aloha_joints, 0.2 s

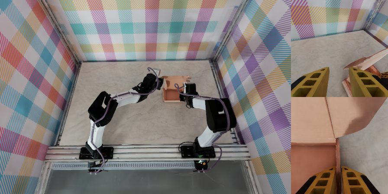R joints 6 96 40 7 4 5, 391 -276 33, 65 -1 -76, -1 -100 0, 6. L joints -45 117 80 15 -13 -16, 448 -85 163, 79 -48 -38, -45 -88 16, 32. Camera -162 0 963, 50 0 -86, -1 -100 -1
[-0.777, 2.048, 1.390, 0.267, -0.219, -0.272, 0.34, 0.113, 1.673, 0.697, 0.124, 0.077, 0.095, 0.07]

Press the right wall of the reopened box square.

[-0.777, 2.065, 1.391, 0.269, -0.215, -0.267, 0.35, 0.113, 1.673, 0.697, 0.124, 0.077, 0.094, 0.03]
